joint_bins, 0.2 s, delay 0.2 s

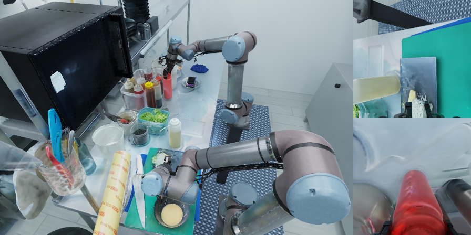R joints 62 -81 103 -125 -85 -17, 593 -493 218, 25 -4 -97, 17 98 0, 67. L joints 88 -101 137 -130 -135 -6, 350 281 187, 4 -71 -70, -4 70 -71, 16. Camera 174 803 1023, 19 -71 -68, -97 -26 0

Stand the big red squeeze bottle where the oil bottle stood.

138 115 147 121 130 121 134 128 128 128 128 128 128 48
